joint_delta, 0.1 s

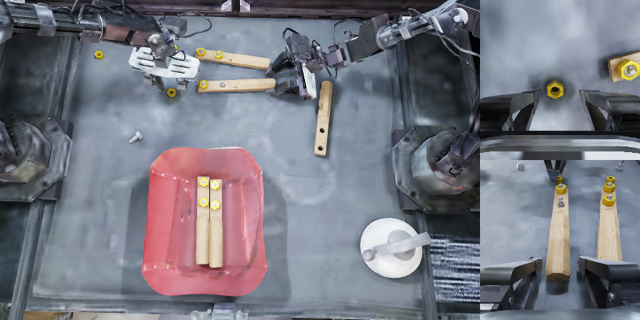R joints -51 23 40 105 47 -148, 215 -89 22, -9 84 -53, 99 10 -2, 40. L joints 31 15 24 -1 49 -48, 186 148 24, 1 -3 -100, -19 -98 3, 43. Camera -246 -27 831, 30 1 -95, 3 -100 0

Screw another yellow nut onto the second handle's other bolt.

R501501502502502497499 L499510503499503505501
